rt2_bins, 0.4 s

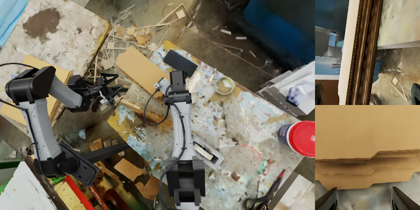R 447 81 19, 5 27 -96, 98 -21 -1, 55. L 377 355 29, 80 -54 -27, -38 -10 -92, 91. Camera 361 -26 807, 2 19 -98, 51 -85 -15

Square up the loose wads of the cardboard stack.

0 128 128 128 128 128 128 111 132 160 132 98 167 154 17
